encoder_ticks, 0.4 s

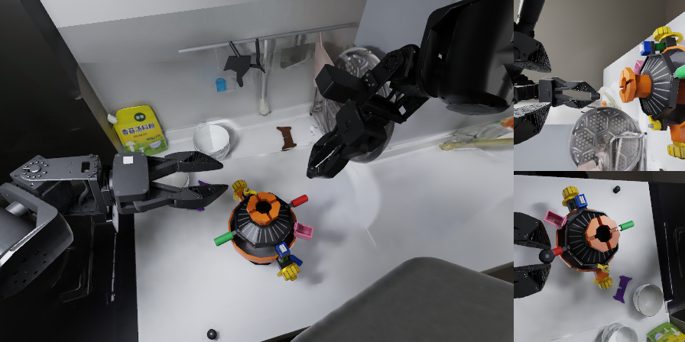R joints -140 -49 126 -111 -78 43 45, 441 -124 271, 6 45 -89, 99 -15 -1, 19. L joints -135 65 -141 -111 -91 8 50, 418 73 355, 0 -97 -26, 100 0 0, 40. Camera 143 81 766, 54 -15 -83, -26 -97 0
453,1488,3483,783,1155,2535,2555,19,512,2790,440,782,1017,2141,2611,40

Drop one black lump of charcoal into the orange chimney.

415,1599,3411,820,1059,2585,2554,0,512,2790,440,782,1017,2141,2611,40
